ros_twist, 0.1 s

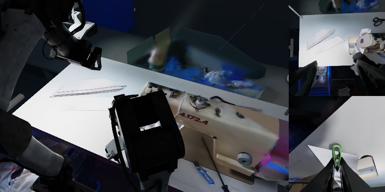R 231 11 17, 14 -10 -98, 57 82 -1, 16. L 278 204 324, 48 1 -88, 0 -100 -1, 98. Camera -126 -177 701, 65 29 -71, 41 -91 0

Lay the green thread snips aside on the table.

right_twist: {linear: {x: -0.028, y: -0.039, z: 0.087}, angular: {x: 0.01, y: 0.03, z: -0.24}}
right_gripper: {position: 0.011}
left_twist: {linear: {x: 0.000, y: 0.000, z: 0.000}, angular: {x: 0.00, y: 0.00, z: 0.00}}
left_gripper: {position: 0.098}
